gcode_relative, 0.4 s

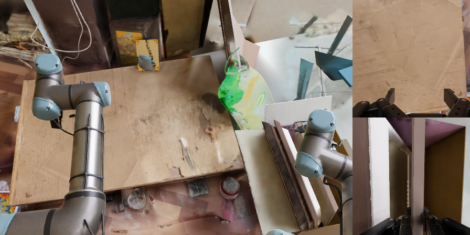R 434 -508 185, -7 -29 -95, 0 -96 29, 21. L 756 400 236, 2 18 -98, -98 18 1, 87. Camera 69 74 1231, 52 -9 -85, -17 -99 0

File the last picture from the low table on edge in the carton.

T1 G91 G1 X-0.6 Y7.2 Z-1.2 A-0.5 B-0.1 C0.0 S41.5
